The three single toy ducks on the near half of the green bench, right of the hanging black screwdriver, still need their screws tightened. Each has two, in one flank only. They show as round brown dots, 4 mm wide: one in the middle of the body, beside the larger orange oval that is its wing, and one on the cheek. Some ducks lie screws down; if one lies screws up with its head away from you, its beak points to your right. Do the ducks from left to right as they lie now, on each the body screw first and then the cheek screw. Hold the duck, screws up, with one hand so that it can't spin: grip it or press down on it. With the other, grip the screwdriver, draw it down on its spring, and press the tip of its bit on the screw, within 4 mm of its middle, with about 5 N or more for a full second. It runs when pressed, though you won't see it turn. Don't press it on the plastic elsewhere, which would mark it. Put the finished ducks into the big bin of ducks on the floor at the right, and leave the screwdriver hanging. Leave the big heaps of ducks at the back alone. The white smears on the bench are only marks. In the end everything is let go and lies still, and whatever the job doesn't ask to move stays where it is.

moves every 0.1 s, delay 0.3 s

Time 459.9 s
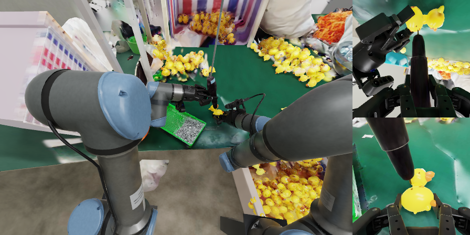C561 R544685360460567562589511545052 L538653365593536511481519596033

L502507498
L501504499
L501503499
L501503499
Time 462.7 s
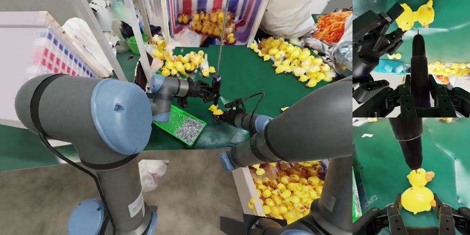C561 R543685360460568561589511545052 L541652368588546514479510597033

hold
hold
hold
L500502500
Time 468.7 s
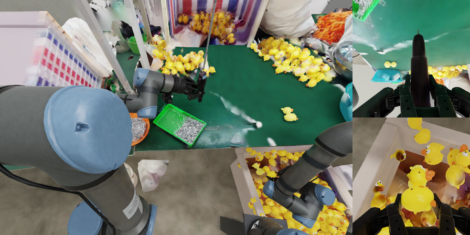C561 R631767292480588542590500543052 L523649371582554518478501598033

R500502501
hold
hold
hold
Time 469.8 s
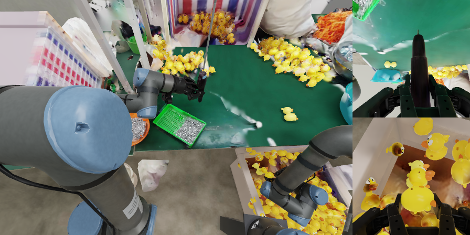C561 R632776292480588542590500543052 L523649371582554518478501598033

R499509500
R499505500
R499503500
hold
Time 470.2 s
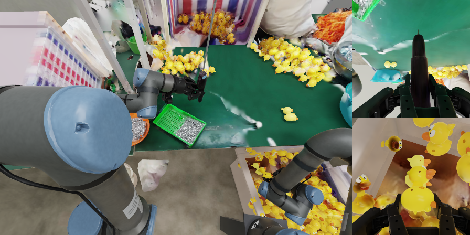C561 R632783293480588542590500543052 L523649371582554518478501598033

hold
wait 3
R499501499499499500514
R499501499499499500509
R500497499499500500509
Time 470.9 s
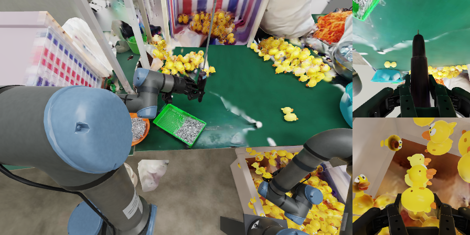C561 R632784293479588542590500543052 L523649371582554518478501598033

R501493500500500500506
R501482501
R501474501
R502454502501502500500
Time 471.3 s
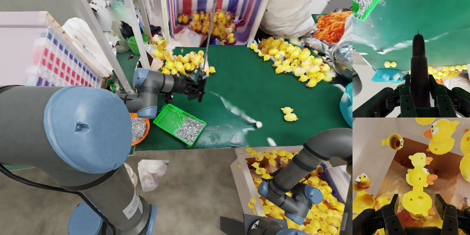C561 R632783293479589541590501544061 L523649371582554518478501598033

R503442502502503501500
R504424503504505502500
R504417504505505503500
R505409505506506503500
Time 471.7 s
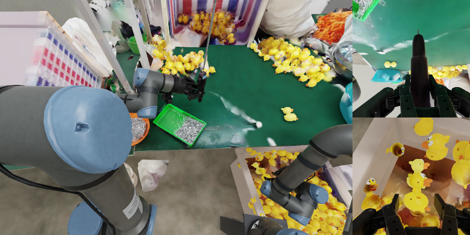C561 R632775293479589541590501544060 L523649371582554518478501598033

R505408505506507503500
R506407504507508504500
R505407504507508505500
R506406504508508505500
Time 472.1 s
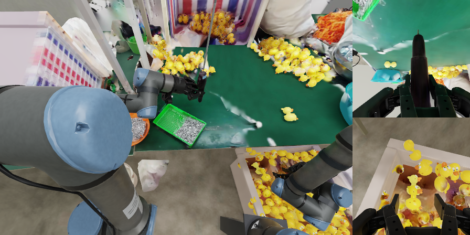C561 R633742294479585548593502537060 L523649371582554518478501598033

R505406505508508505500
R505411509508508505500
R505415514508508506500
R507428530508508507500
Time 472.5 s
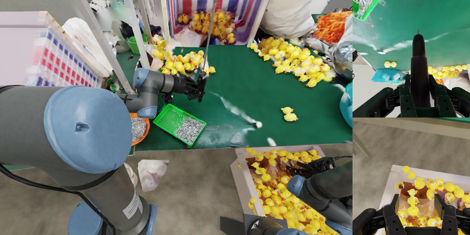C561 R635709296479579558596505528060 L523649371582554518478501598033

R508438543509508507500
R508455561509508507500
R507464569509508507500
R506482569507507507500
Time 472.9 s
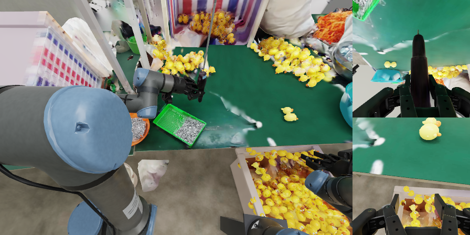C561 R637680303480571567598510519060 L523649371582554518478501598033

R504495561506506507500
R500513545505504505500
R497521535504503503500
R497522521
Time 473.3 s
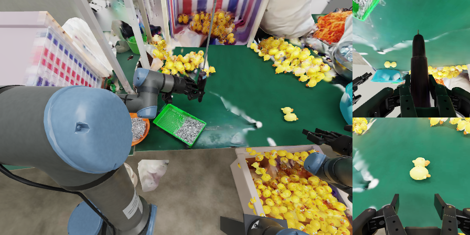C561 R640669326481562576598517511060 L523649371582554518478501598033

R498516514501501501500
R500508506
R499503503
R500499501
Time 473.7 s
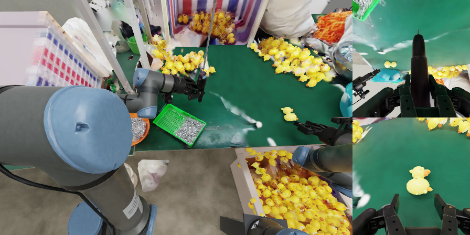C561 R639675338481558579598521508060 L523649371582554518478501598033

hold
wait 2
R500501503500501500516
R500504507500501500516
R499510516501502500516
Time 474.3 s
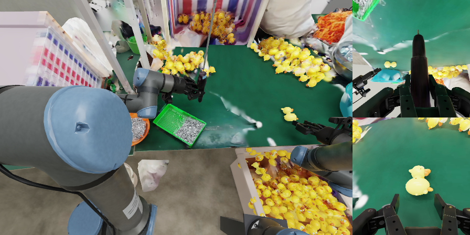C561 R639677339481558579597521508060 L523649371582554518478501598033

R498515522
R496517524
R496516522
R496513518
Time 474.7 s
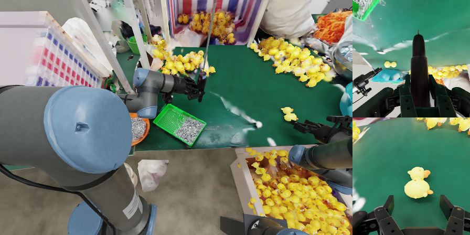C561 R639678342482557580598521507076 L523649371582554518478501598033

R497511515
R498507509
R499505506
R499502503
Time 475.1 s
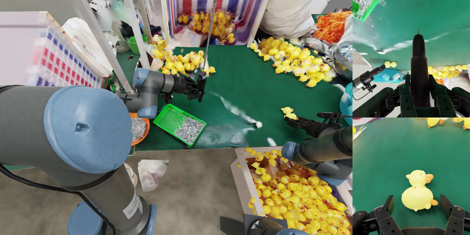C561 R637684350482557580598521507076 L523649371582554518478501598033

R499501502
hold
hold
hold
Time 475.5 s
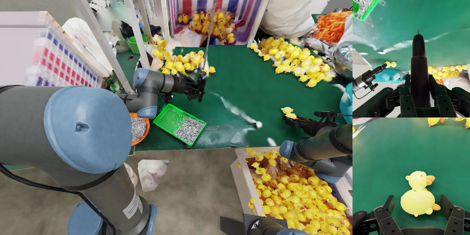C561 R637685352482557580598521507076 L523649371582554518478501598033

R500500500500501500460
R500500500500501500460
R500500500500501500460
R500500500500500500460
R500497500500500500460
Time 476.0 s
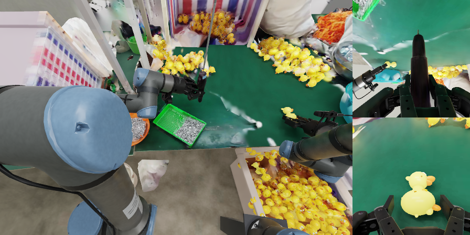C561 R637685352483557580598521506069 L523649371582554518478501598033

R500494499499499499460
R493483501499498498460
R487476502499497497490
R466475506499495496490
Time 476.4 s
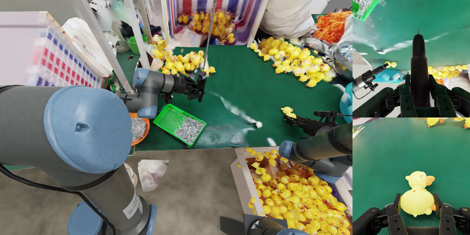C561 R637685352483557580598521506053 L523649371582554518478501598033

R451480508498494495490
R434486510498492493490
R430489510498491493490
R427492511498490493490
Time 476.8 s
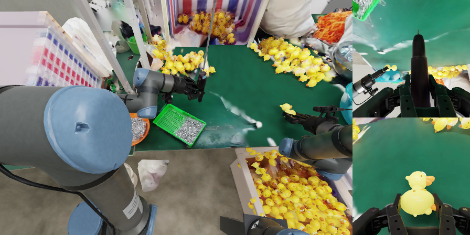C561 R630677353482559578598517510053 L523649371582554518478501598033

R427492511498490493490
R427497511498490493490
R428501511499491494490
R428508511499491494490
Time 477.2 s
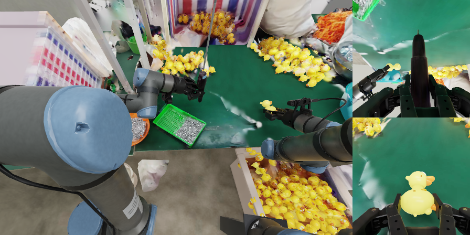C561 R604674358478563574597509521053 L523649371582554518478501598033

R428511511499491494490
R427515510499491494490
R428514511499491495490
R435515510499492496490
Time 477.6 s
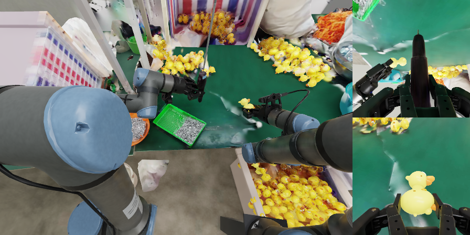C561 R578675362475566571595502532053 L523649371582554518478501598033

R442515509499492496490
R463516506499495497490
R478516504500497498490
R494513501
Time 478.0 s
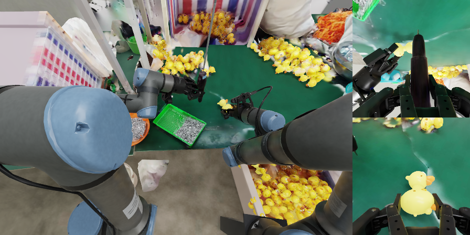C561 R555679365472568567591497541053 L523649371582554518478501598033

R496509500
R500504500
R500503500
hold
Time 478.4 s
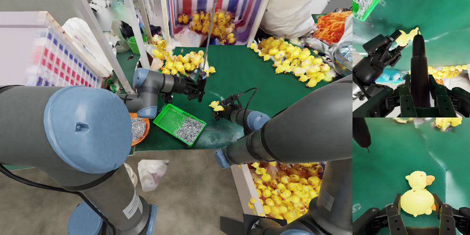C561 R545685367471569566589494545053 L523649371582554518478501598033

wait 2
L506500500499500498490
L512501500498500496490
L526502499494500490490
L535504498492500486490
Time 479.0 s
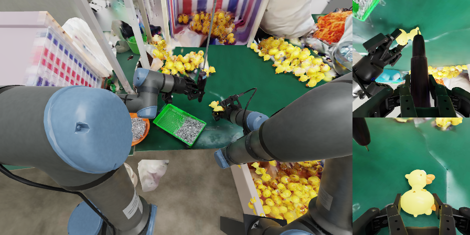C561 R545686367471569566589494545053 L523649371582554518478501598033

L537507497491501485490
L533509498492501487490
L522509499494501492490
L514507499496500495490
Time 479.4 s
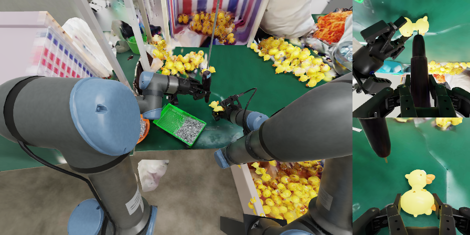C561 R545686367471569566589494545053 L532650371588545515479510597033

L505504499
L503503499
hold
hold
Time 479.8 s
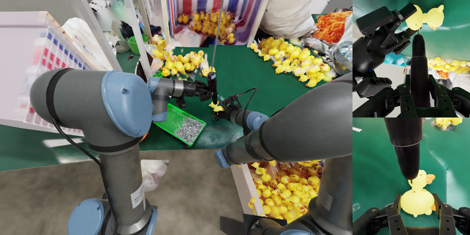C561 R545686367471569566589494545053 L539652371592536511481519596033

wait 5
L501502499
L502504498
L503507497
L503509497
L502509498
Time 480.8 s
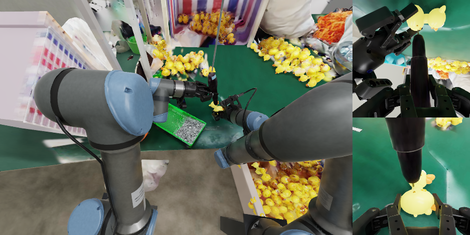C561 R545686367471569566589494545053 L540653370593536511481519596033

L501507499
L500504499
L500504499
L500504499
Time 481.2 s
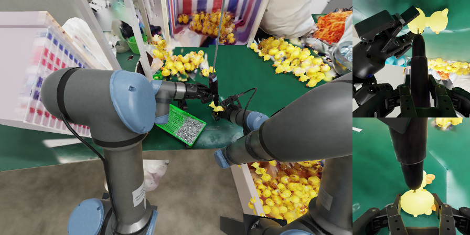C561 R545686367471569566589494545053 L541655370593536511481519596033

L500504499
L500504499
L500504500
L500504500
L500504500
L499504499
L499504499
L499504499
L499504499
L499504499
L499504500
L499504500
L499504499
L499501500
L498498501
R500500500499500500490 L502492504502500505490
R500500500498500499490 L506486508505500509490
R500501500497500499490 L512489513508500514490
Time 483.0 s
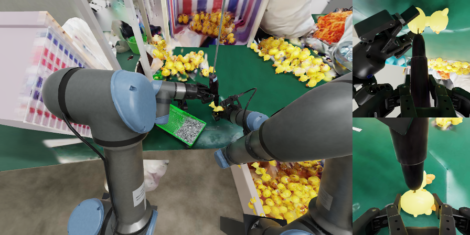C561 R545686367471570566589494545053 L541656370593535511481519596033

R500501500497500498490 L514496515509500517490
L512502512508500515490
L508502509506500511490
L503502504503500505490
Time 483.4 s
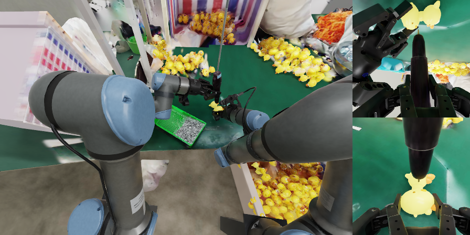C561 R545686367471571564589495546053 L544653373588546514479511597033

L501500502
hold
hold
hold
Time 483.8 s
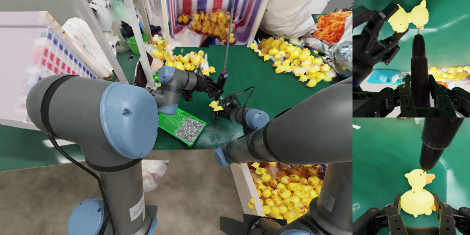C561 R545686367472572563589495546053 L547654376582555517479502598033

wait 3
L499502500
L498505500
L498508500
L498510500
L499509500
L499507500
